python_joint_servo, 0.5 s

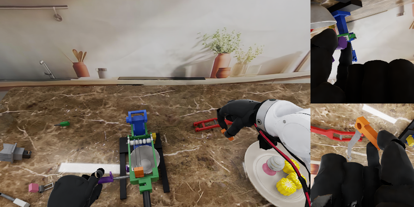R joints -76 -46 72 -108 -42 5 45, 471 -216 177, -11 57 -81, -97 13 22, 9, tips 13 -140 193, 19 -150 181, -25 -133 94, -8 -135 88, 8 -125 80. L joints 116 -54 -64 -100 75 19 45, 350 143 102, 51 -64 -57, 80 11 59, 13, tips -1 138 196, 5 154 185, -23 131 94, -13 128 84, 4 124 76. Camera 160 -10 625, 69 0 -73, 0 -100 0
right.servo_j([-1.331, -0.796, 1.254, -1.881, -0.725, 0.079, 0.787])
right.gripper.move(0.009)
right.move_thumb(0.013, -0.140, 0.193)
right.move_index(0.019, -0.150, 0.181)
right.move_middle(-0.025, -0.133, 0.094)
right.move_ring(-0.008, -0.135, 0.088)
right.move_little(0.008, -0.125, 0.080)
left.servo_j([2.020, -0.941, -1.110, -1.744, 1.309, 0.323, 0.784])
left.gripper.move(0.013)
left.move_thumb(-0.001, 0.138, 0.196)
left.move_index(0.005, 0.154, 0.185)
left.move_middle(-0.023, 0.131, 0.094)
left.move_ring(-0.013, 0.128, 0.084)
left.move_little(0.004, 0.124, 0.076)

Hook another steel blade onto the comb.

right.servo_j([-1.433, -0.882, 1.303, -1.981, -0.592, 0.108, 0.730])
right.gripper.move(0.000)
right.move_thumb(0.013, -0.139, 0.194)
left.gripper.move(0.000)
